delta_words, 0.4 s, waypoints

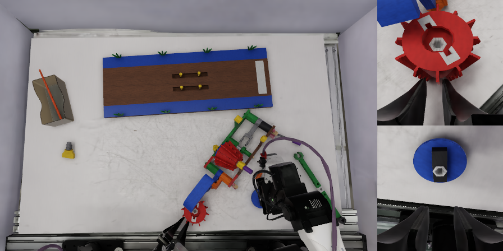R 254 750 -136, 0 100 1, 98 0 20, 26. L -6 785 -206, 64 25 73, 75 0 -66, 13. Camera 841, 1 99 13, 100 -1 0

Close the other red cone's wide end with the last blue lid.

R right 0 close 1 L right 4 up 4 tipright 1 open 1
